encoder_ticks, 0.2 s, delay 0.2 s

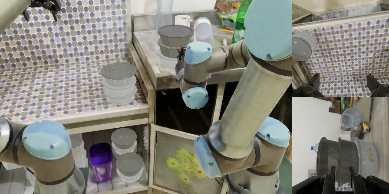R joints 105 -106 141 -36 105 -270, 429 -122 783, 100 0 0, 0 -1 -100, 27. L joints 73 -127 111 -102 -83 -16, 368 369 953, 47 -1 -88, -2 100 -2, 88. Camera -562 66 1242, 83 -4 -55, -5 -100 0
3244,841,3656,1635,3238,-1021,27,2883,602,3316,882,1105,1870,88

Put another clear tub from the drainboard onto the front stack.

3244,829,3644,1663,3238,-1021,27,2883,602,3316,882,1105,1870,88
